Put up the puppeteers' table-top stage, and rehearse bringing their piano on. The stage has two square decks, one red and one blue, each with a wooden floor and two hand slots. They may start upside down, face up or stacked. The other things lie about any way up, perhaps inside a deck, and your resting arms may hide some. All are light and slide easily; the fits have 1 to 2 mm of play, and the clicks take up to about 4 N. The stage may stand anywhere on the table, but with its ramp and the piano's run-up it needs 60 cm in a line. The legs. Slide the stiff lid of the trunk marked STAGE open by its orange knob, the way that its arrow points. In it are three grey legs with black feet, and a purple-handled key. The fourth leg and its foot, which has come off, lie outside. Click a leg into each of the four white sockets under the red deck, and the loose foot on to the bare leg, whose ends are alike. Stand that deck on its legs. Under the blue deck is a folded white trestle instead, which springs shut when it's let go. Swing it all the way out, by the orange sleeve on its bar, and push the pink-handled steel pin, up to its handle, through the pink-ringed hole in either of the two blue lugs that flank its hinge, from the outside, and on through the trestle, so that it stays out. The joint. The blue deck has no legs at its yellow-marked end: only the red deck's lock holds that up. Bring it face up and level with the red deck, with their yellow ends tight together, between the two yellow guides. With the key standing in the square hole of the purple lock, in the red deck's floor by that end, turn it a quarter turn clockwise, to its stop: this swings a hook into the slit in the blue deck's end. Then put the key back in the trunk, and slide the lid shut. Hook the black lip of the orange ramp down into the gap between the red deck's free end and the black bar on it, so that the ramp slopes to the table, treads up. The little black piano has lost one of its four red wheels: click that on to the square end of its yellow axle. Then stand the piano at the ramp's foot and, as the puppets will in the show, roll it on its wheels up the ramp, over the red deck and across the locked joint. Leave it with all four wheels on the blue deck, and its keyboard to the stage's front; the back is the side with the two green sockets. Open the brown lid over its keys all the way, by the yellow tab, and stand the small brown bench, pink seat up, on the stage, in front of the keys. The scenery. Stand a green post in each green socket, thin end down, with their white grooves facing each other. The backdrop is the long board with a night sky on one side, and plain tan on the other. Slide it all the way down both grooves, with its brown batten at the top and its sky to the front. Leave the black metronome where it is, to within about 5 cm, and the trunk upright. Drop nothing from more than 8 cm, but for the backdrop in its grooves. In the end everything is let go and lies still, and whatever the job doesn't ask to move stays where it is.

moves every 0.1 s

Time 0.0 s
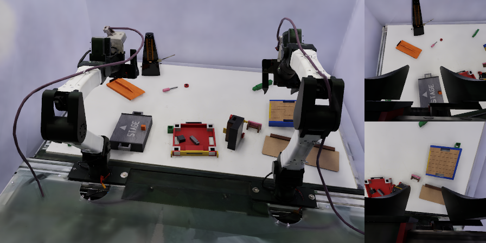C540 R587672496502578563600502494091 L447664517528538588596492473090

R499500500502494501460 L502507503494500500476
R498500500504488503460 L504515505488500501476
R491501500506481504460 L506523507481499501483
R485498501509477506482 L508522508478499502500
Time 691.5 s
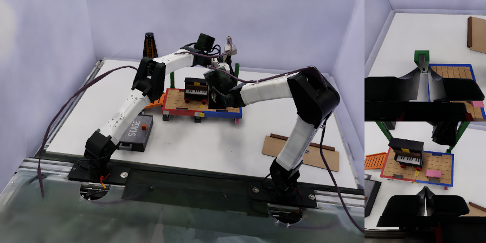C540 R532687499494547588600502505000 L557692546593536494493502400020

L500504498
L499506497
L499507497
L500507498
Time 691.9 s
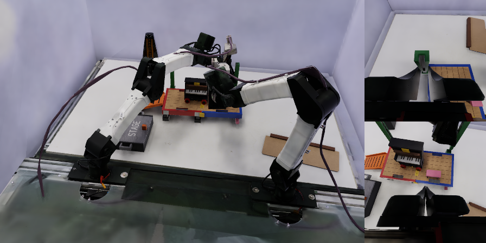C540 R532687499494547588600502505000 L557691546593536494493502400020

L499507499
L499507499
L500507500
L500507500
L499507500
L499507501
L498508502499499501490
L498508502
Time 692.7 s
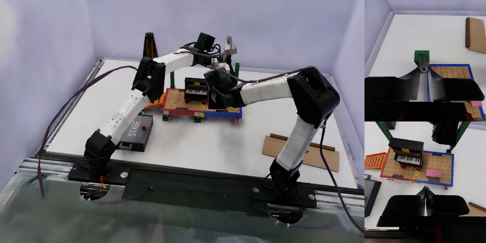C540 R532687499494547588600502505000 L557691545593536493492501400020

L498508502
L498506502
L499504502
L499504502
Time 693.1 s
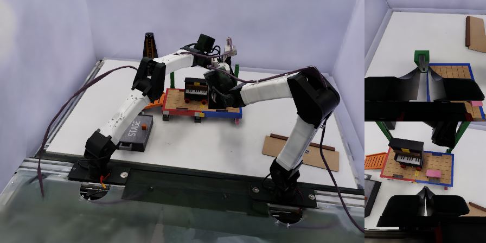C540 R532687499494547588600502505000 L556693545593537492492500400020

L499501503
L499500503
L500498503
L501497502
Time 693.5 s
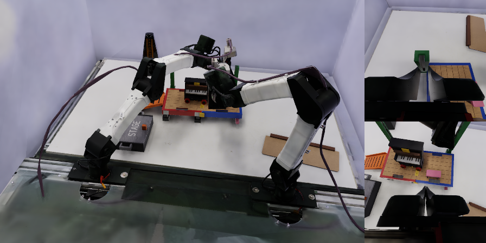C540 R532687499494547588600502505000 L556694545593537492492499400020

L501496502
L500497502
L500498501
L500498501
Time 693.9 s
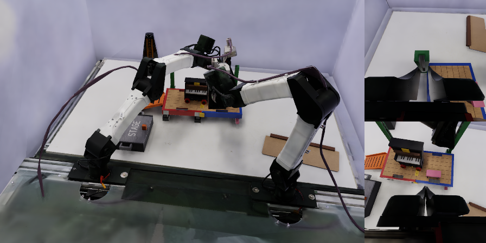C540 R532687499494547588600502505000 L556694545593536492492500400020

L500498501
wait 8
L500499500
L500501500
L500502500
L500503500
L500505500
L500506500
L500506500
L499506499
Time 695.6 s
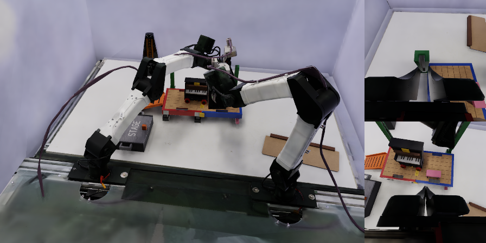C540 R532687499494547588600502505000 L557694545593536493492501400020

L499506499
L499505499
hold
L500497499
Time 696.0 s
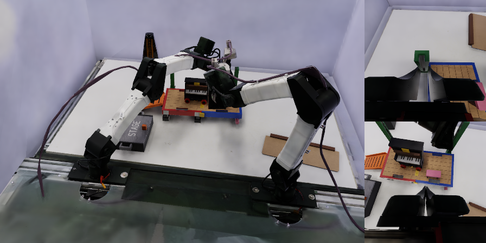C540 R532687499494547588600502505000 L556696546593537493493501400020

L500497499
L500497499
L500497499
L500497499
L500497499
L500497499
L500497499
L500497499
L499501499
L499504499
L498506499
L498509500
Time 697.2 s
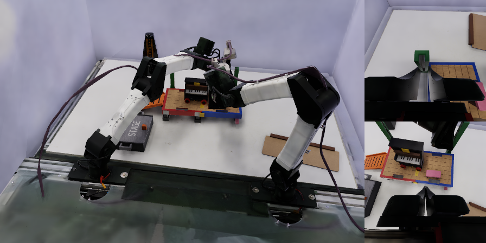C540 R532687499494547588600502505000 L556696545593536493493501400020

L498512500
L497515500498501501490
L497514500
L497512500
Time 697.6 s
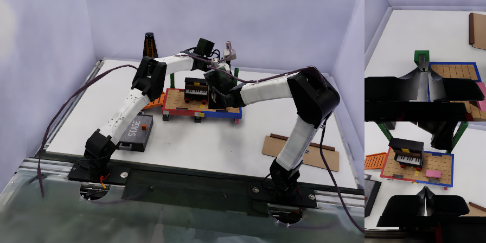C540 R532687499494547588600502505000 L556697545593536493492501400020

L498512500
L497512500
L497512500
L497512500
L498512500
L498512500
L498511500
L498511500
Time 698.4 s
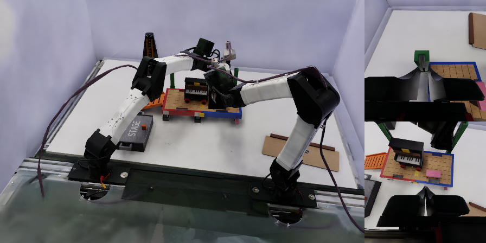C540 R532687499494547588600502505000 L556697545593536493492502400020

L498511500
L498511500
L499510500
L499510500
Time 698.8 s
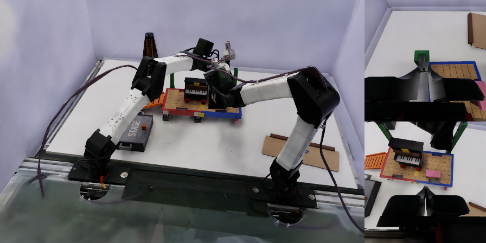C540 R532687499494547588600502505000 L556697545593535492491501400020

L499509500
L499506500
L499503500
L499502500
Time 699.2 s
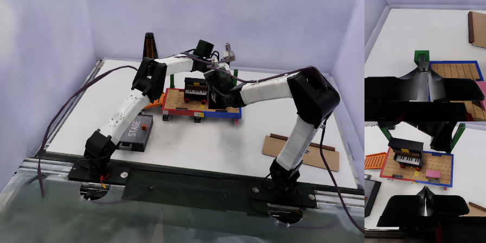C540 R532687499494547588600502505000 L556699545593536492491500400020

hold
L499502500
hold
L499502500
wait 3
L500501500500499501515
L500501500500499501515
L500500500500499500514
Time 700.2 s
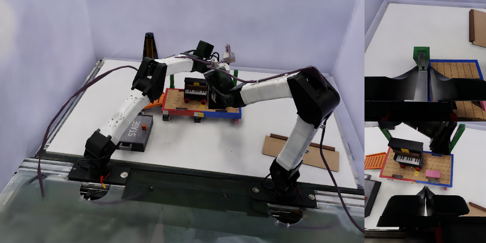C540 R532687499494547588600502505000 L555701545592538492492498400032

L502495502
L503493502503500498500
L503493501
L503493501
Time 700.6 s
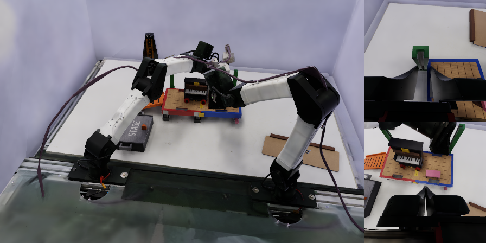C540 R532687499494547588600502505000 L555701545592538492492498400034

L503493501502501498500
L503492501502501498500
L501484501502501498500
L500475501502501498500
L495462501502501498500
L491449502502501498500
L484440502501500498500
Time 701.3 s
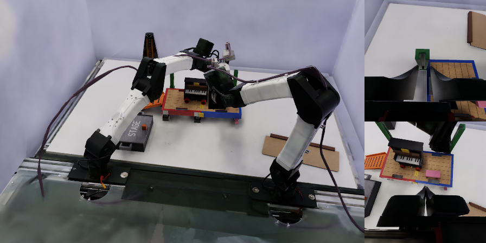C540 R532687499494547588600502505000 L554697545592539492493496400034

L477433502500498497500
L480444500500498497500
L477442496499495497500
L475445493496493498500
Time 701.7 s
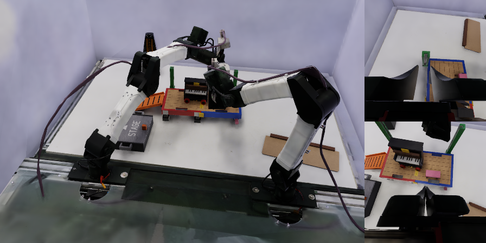C540 R532687499494547588600502505000 L548686546592539495497495400034

L473450491493491499500
L470447495495489498500
L465449495494487498500
L462452494494487498500
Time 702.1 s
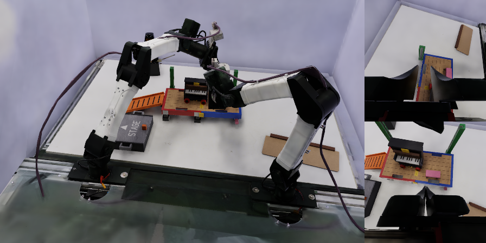C540 R532687499494547588600502505000 L538677543591542502508486401034

L474459497497490497500
L473462496498491496500
L470468494497490497500
L462472490494489498500
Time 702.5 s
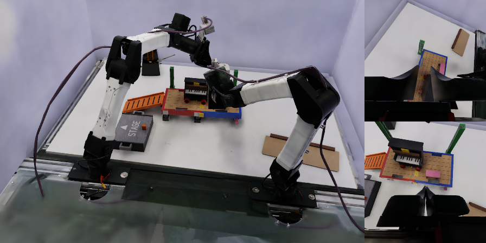C540 R532687499494547588600502505000 L530671540590543507517481403034

L471470495498491497500
R496503504499500500500 L469469496499491496500
R493506508498500500500 L467475493498491497500
R490508512497499501500 L460482488495490498500
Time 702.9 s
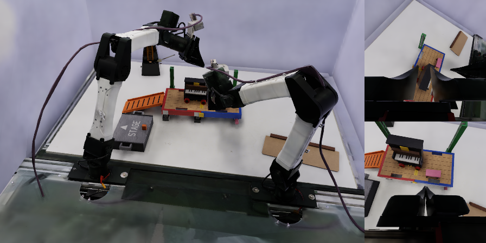C540 R531689500495549587600500505000 L518667537588544515528475407034

R490503511 L469482493497492498500
R487499513499499503500 L469484493498491497500
R486499515500500503500 L469490491496490498500
R483501519500500503500 L461499487494488499500
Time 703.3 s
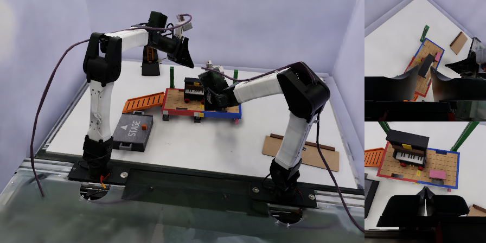C540 R528692502494552585600500507000 L507667534586547521538470412034

R487501515500500503500 L470493494497491498500
R488501516500500504500 L472497497497490498500
R488500518500500504500 L475503497497489498500
R486500522500501505500 L471514493494487499500
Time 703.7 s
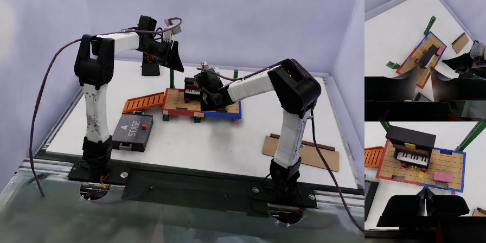C540 R524695505494554584600499508000 L497671530582550527548464420034

R489503524500501504500 L473522497493485499500
R492505523500500504500 L480523502494483498500
R495503522501500504500 L488522505496485498500
R495502521502500504500 L498520507498489498500
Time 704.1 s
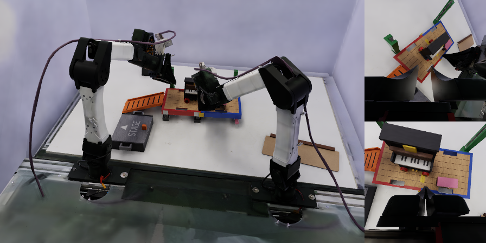C540 R523699510494556583600500507000 L490683527576556532560457432034

R494500519502500503500 L505513511502493497500
R493499518503500503500 L509509512504495497500
R494497516503500503500 L509509511504497497500
R496495513503500503500 L512509509503499497500
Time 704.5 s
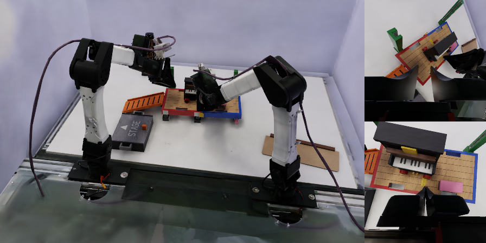C540 R522702512494555583600501506000 L489687529575555538564458436034

R498493512502499502500 L514509509502500497500
R499493510 L514510508
R499493509 L513510507
R498494508 L512510506
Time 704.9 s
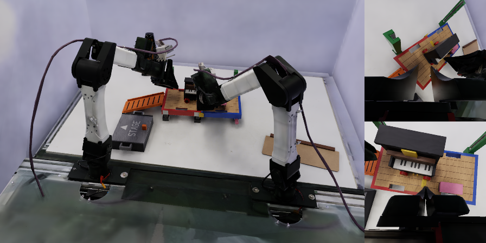C540 R522702513493555583600502507000 L492689530575554538564458435034

R498494508 L512509506
R499495507 L512510505
R500496505 L510508504
R500498502 L508506503
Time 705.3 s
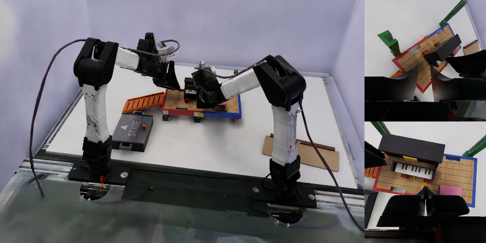C540 R522700515493554584600503507000 L494691531575554539564458435034

L506504503
L506503503
L506503503
L506503502
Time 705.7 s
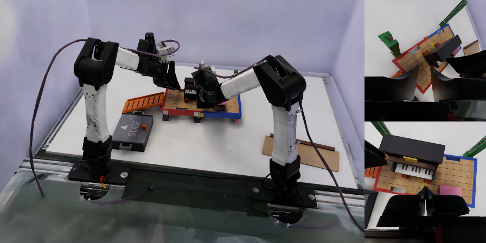C540 R521700515492554584600503507000 L494692531575554539564458435034

L505503502
L504501501
L502499501
L502497500
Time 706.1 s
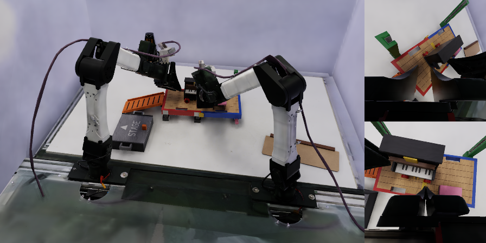C540 R521700515492554584600503507000 L495693532575553539563457436034

L501498500
L501498499
L501498499
hold
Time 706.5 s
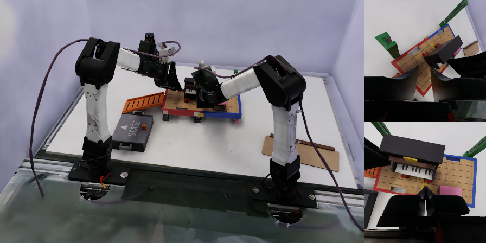C540 R521700515492554584600503507000 L495693532575553539563457435034

hold
R500500503 L500499500500500500466
R501500506 L500499500500500500466
R501500507 L500499500500500500479
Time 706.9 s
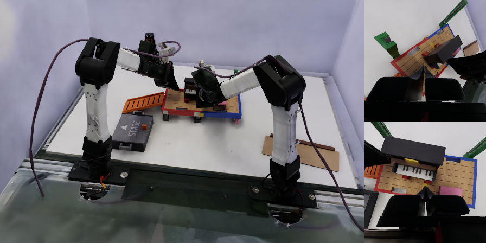C540 R521700516492554584600503507000 L495693531576553538563457435000

R502502506
R503502505
R502502504
R501501504
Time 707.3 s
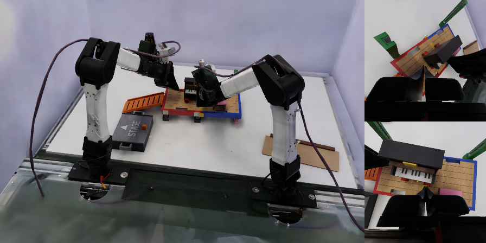C540 R521700517492554584600503507000 L495693531576553538563457435000

R501501504
R501501504
R502501504
R502501502
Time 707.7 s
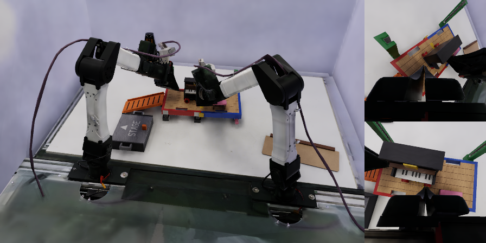C540 R521700518492554584600503507000 L495693531576553538563457435000

R502501501500500500500
R501501495
R499500490
R500500490
R502499488
R503497485
R504496484
